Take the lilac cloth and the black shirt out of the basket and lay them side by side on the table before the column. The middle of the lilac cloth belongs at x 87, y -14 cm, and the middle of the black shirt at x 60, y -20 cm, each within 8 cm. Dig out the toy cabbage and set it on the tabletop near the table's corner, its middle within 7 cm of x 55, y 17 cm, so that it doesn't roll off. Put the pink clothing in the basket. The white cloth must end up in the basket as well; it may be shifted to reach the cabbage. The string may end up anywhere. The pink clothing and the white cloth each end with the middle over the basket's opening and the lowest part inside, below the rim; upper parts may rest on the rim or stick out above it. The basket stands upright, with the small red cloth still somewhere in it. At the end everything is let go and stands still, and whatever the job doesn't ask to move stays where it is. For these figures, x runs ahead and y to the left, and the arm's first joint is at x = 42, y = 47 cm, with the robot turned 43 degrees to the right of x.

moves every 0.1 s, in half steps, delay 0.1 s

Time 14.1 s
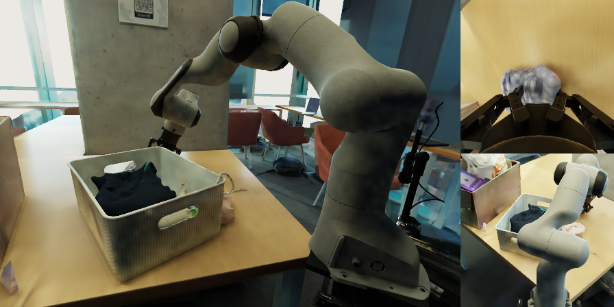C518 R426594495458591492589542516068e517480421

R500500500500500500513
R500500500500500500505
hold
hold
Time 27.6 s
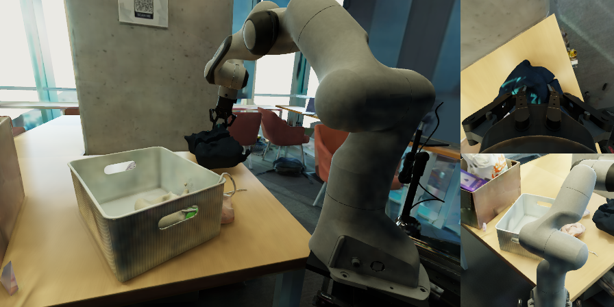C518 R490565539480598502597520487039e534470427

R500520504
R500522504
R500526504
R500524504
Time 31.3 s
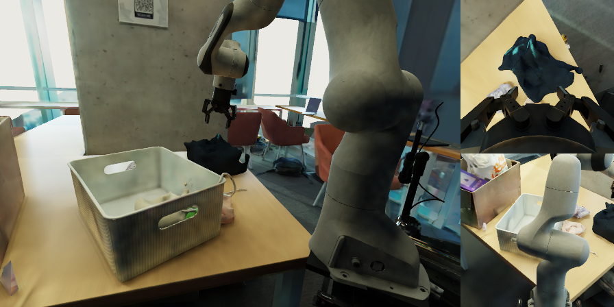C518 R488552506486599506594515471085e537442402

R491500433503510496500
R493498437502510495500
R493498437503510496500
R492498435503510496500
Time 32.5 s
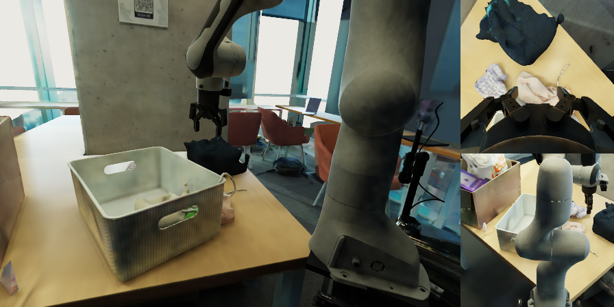C518 R481552464497599510587508451085e548429380

R490498436501510497500
R490498436501510497500
R490498436500510496500
R490498436502510495500
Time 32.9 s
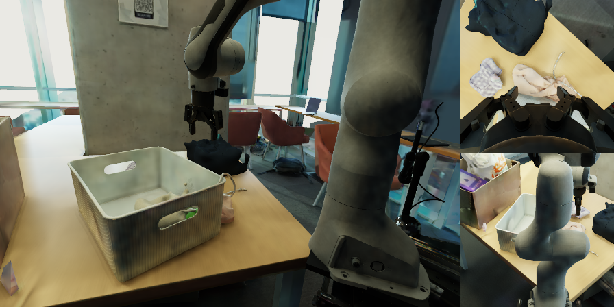C518 R479552452499599511583506445085e551427376

R490500436503510496500
R493502437501510497500
R494504436500510496495
R491504437500510496495
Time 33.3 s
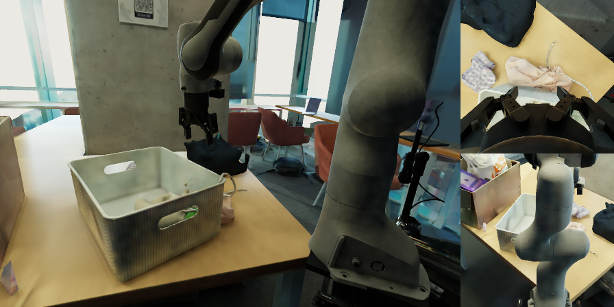C518 R477552436504599511579504439084e555426372

R490506436503510496500
R493510434501510497500
R495510437501510497500
R493510437500510496500
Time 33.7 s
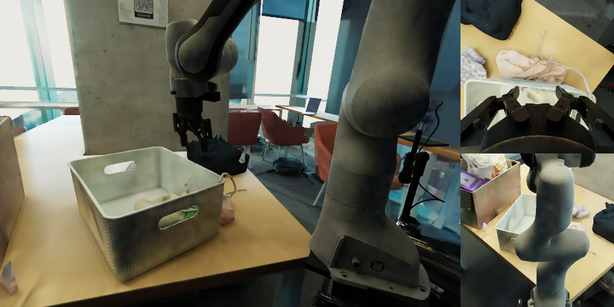C518 R475554422507599511574502433080e556426369

R494506462501506497500
R497506468501506497500
R499508471502508499500
R497510459501506497500
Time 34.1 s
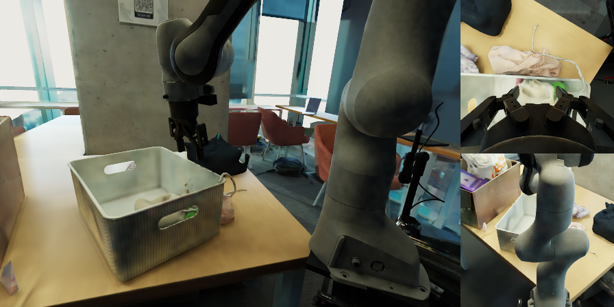C518 R474556413510599511570501429080e556425367

R495504473
R498502487
R498504487500504500500
R498504479
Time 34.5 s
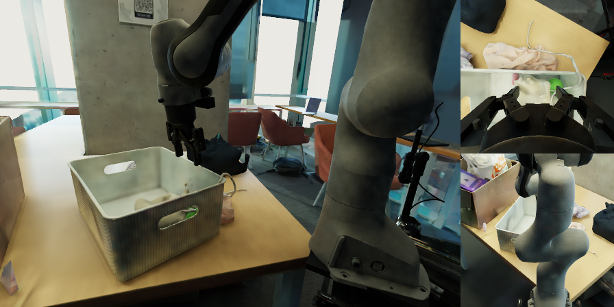C518 R474557408511599512569501428080e556425366

R496504479500504500500
R497502486
R498502487
R496504484499502498500
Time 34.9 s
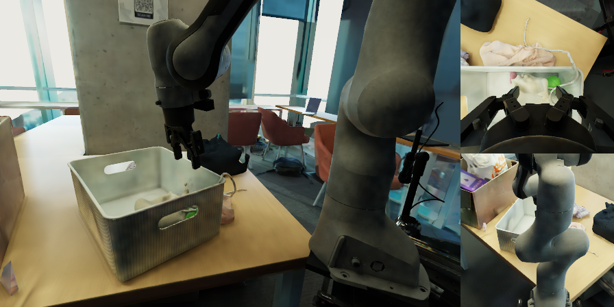C518 R474558405512599512567501426080e556425366

R497504486
R498502492
hold
hold
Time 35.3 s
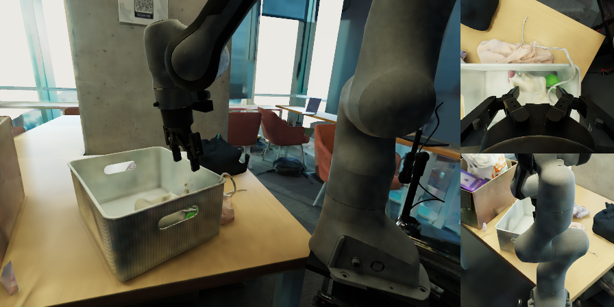C518 R474558402513598512567500426080e555426366

hold
R501526502
R503552505
R505572509
R505568509
R505558509
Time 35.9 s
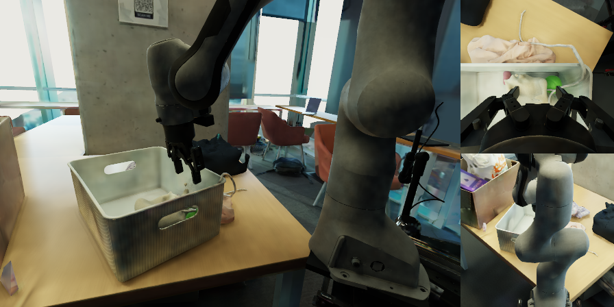C518 R475569403513599511567499426080e547427369

R504558507
R501536506
R500524504
R500516504
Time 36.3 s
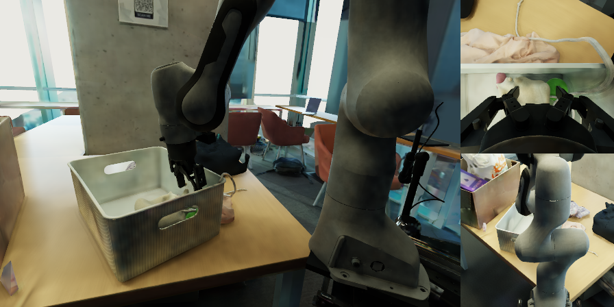C518 R476579404513599511567500426080e539430372

R504528504
R503536505
R501520506
R496504506
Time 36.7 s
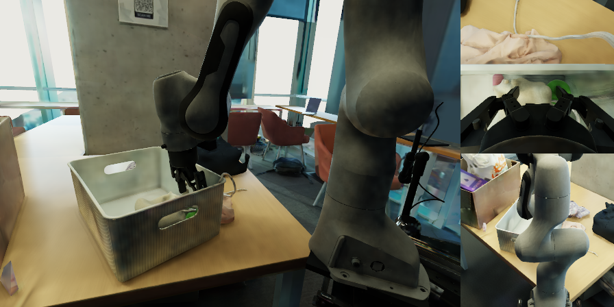C518 R477584405513599511567500426080e535432374

R493496508500500500460
R493498508500500500460
R490500512500500500460
R488502513500500500460
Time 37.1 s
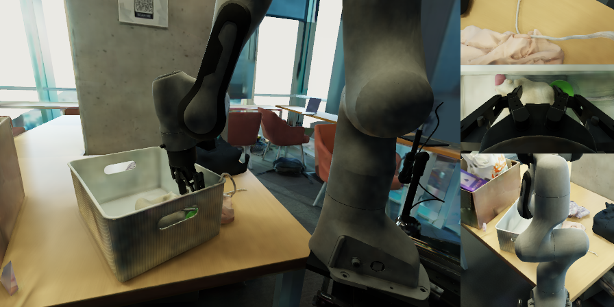C518 R475584406513599511567500426063e534432375

R488502513500500500460
R491502513500500500460
R497504508499500498460
R491502509500500500469
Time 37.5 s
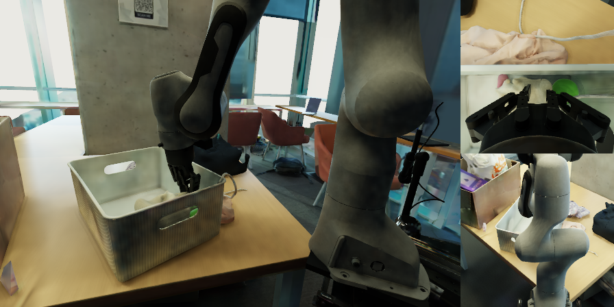C518 R473584408513599512567500425027e533433375

R489500510500500500478
R491502509500498500483
R496502506500498500484
R499500503500500500485
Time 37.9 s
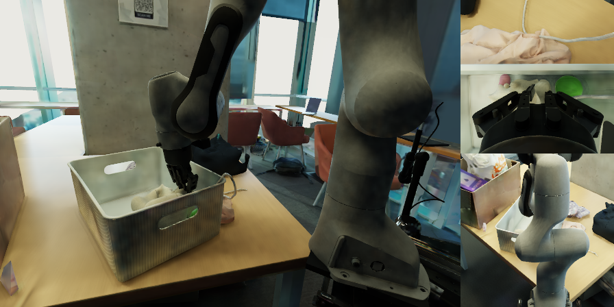C518 R472584410513598512567500426015e532434376

R500500500500500500485
hold
hold
hold
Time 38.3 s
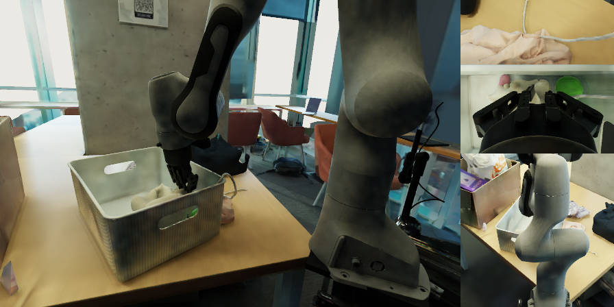C518 R472584410513598512567500426015e532434376

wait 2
R474490511
R450482521
R441488530
R455502527
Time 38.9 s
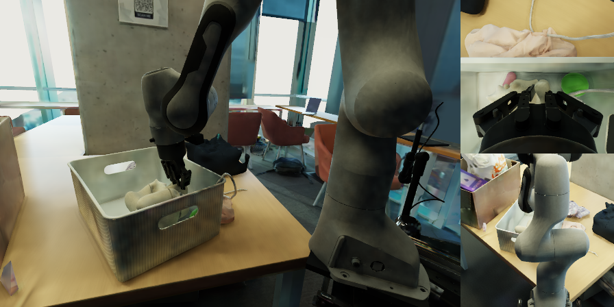C518 R465582413512599512567501426014e530435377

R469510522
R481504512
R484500508
R485502510
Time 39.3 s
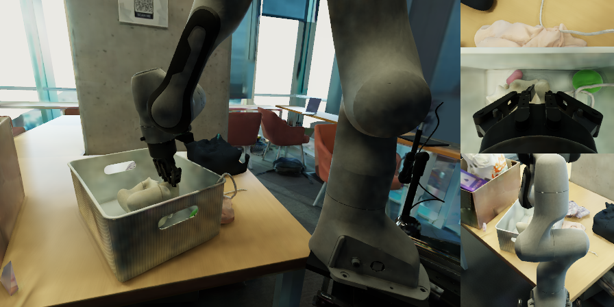C518 R459583417512598512567501426014e526437379

R482504513
R483504511
R488502506
R488500506
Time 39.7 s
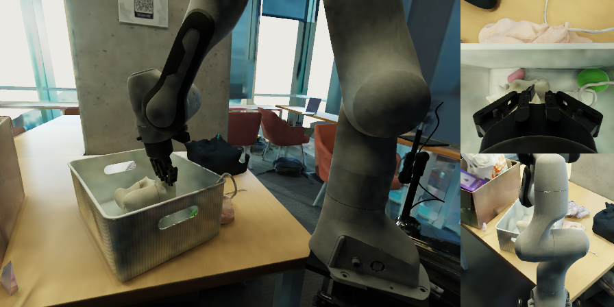C518 R456583419512598512567501426014e524439380

R488502508
R490502507
R493502504497500499540
R496500502497500499540
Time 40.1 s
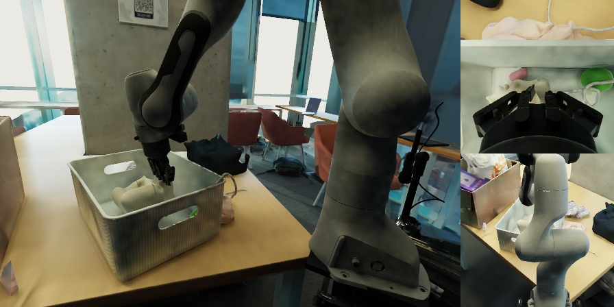C518 R454583420513598512567501426014e523440380

R498500501500500500540
R500502500500500500540
R501502497500500500532
R500502500500500500523
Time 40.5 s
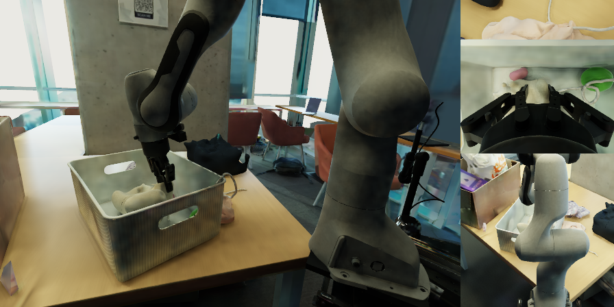C518 R454583421513599511567500426046e523440381

R500502500500500500515
R500502500500500500507
hold
hold
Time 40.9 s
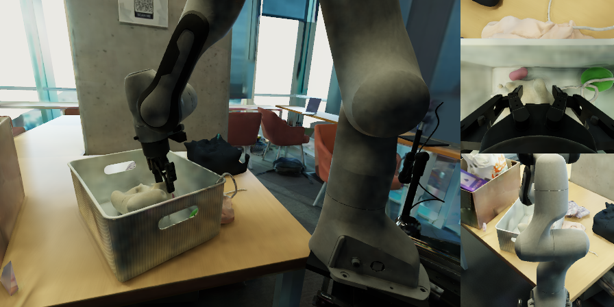C518 R454584420513599511567500426065e522440381

hold
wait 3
R493454495
R488410490
R494378483
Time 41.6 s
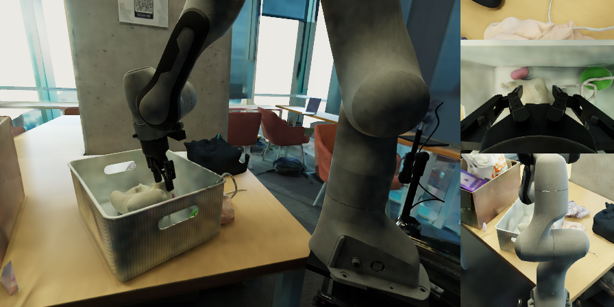C518 R452579420512599512567500426066e525439379

R504386478
R528418475498500496480
R547430469499500494480
R563452470499500494484
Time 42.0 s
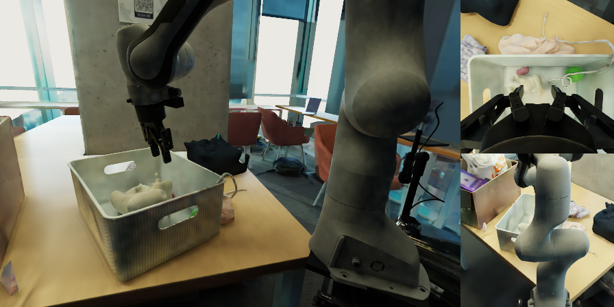C518 R455557416514598512567499426057e538431373

R562470473499500494493
R564492476499500494500
R563494477499500494500
R566492476501500493500
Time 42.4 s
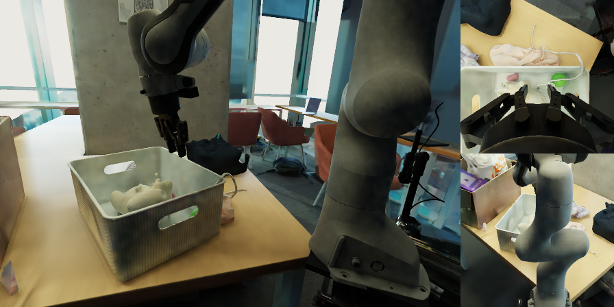C518 R467552411519598511567496426045e550427368

R567490477501500493500
R564494476
R564494476500500496500
R542496486
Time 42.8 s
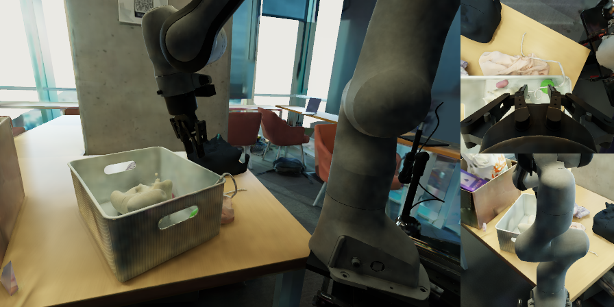C518 R480550407523597511566493425045e559425364

R535496489500500496500
R534496487
R544496485500500496500
R526494489
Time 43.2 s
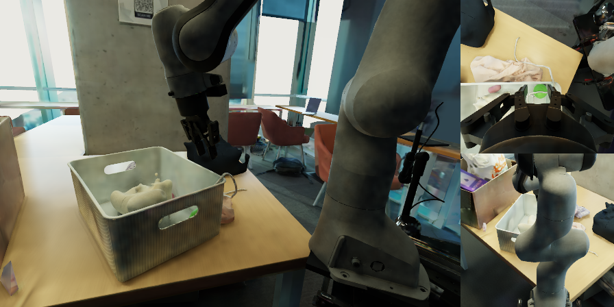C518 R488550404526596511566491425045e566425362

R519498493
R519498493
R525498492499500498500
R521496492
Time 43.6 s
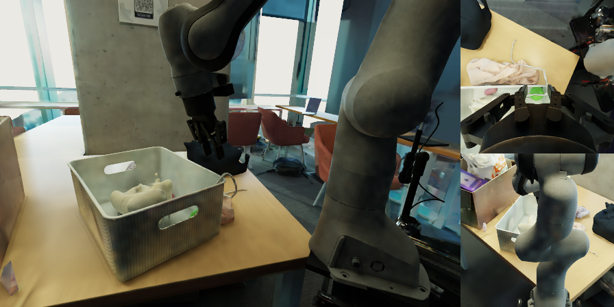C518 R492549403526596511566491425045e570425360

R515498495501500497500
R515498495
R517498494
R517498494499500498500
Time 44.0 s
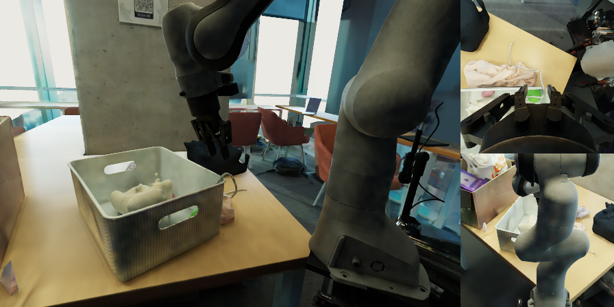C518 R495549402528595512566490425045e572425359

R512498496
R504498498
hold
hold
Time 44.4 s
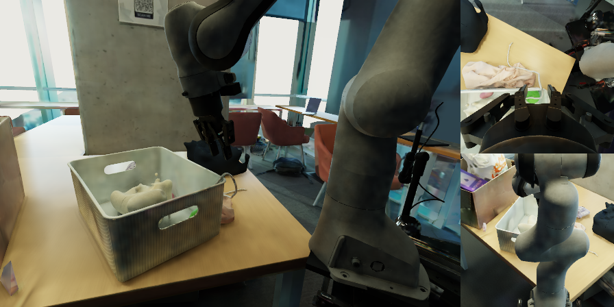C518 R497549401528595512565490425045e574425358

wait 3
R509522500498496501500
R517546503497492499500
R519558506497494499500
R511546508
R505530506
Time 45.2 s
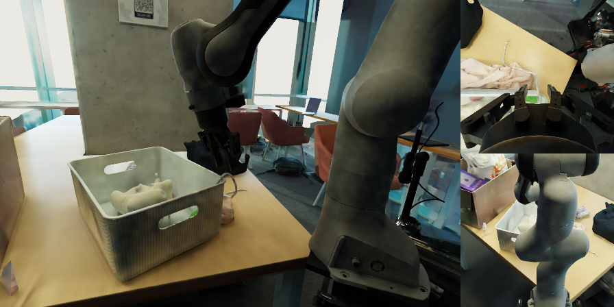C518 R500556401529595511568488428045e571425359

R504516503
R504518503
R503518505
R504522504
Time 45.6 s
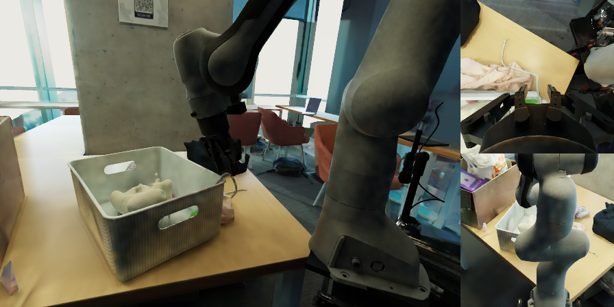C518 R501561402529595511568488428045e568425361

R503518505
R502514504
R503514505
R502516504
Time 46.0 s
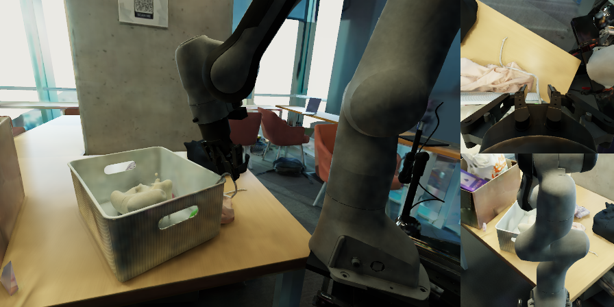C518 R502564402529595511568488428045e566425362

R502512504500498500460
R499506503500498500460
R499502503501500502460
R498502501501500502468
